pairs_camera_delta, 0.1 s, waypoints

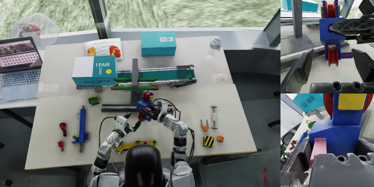R 23 77 1038, -76 -36 54, 61 -13 78, 60. L -22 121 1017, 63 -60 49, 77 41 -48, 64. Camera 1063, -2 -45 -90

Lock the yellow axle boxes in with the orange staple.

R: position x=-18 y=-1 z=-9 rotation rx=+0.3 ry=-5.4 rz=+3.5 grip=-40 | L: position x=+3 y=-12 z=+7 rotation rx=+1.3 ry=-1.3 rz=-0.5 grip=+1
